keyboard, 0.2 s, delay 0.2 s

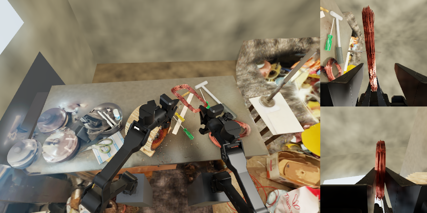R 170 659 407, -42 6 91, -7 99 -10, 8. L 56 641 417, 72 15 68, 10 -99 10, 47. Camera 990, -2 84 54, 100 3 0

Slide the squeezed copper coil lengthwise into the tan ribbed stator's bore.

R> d2 f15 s33 k2 q2 l4 x8 L> a49 r4 s10 q9 x1
